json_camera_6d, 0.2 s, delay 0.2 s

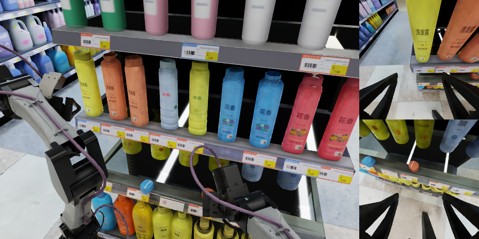R 132 253 764, 1 26 96, 100 4 -2, 83. L -356 -42 791, 25 -5 97, 95 18 -24, 85. Camera 765, 0 -84 -55
{"right": {"position": [0.132, 0.253, 0.764], "rotation": [0.047, -0.964, 0.262, 0.999, 0.043, -0.022], "gripper": 0.083}, "left": {"position": [-0.356, -0.042, 0.791], "rotation": [0.161, -0.983, -0.092, 0.954, 0.178, -0.241], "gripper": 0.085}}

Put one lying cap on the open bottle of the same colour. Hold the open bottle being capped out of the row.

{"right": {"position": [0.104, 0.242, 0.815], "rotation": [0.059, -0.996, 0.065, 0.998, 0.060, 0.013], "gripper": 0.083}, "left": {"position": [-0.314, -0.064, 0.781], "rotation": [0.110, -0.940, -0.324, 0.953, 0.192, -0.233], "gripper": 0.085}}
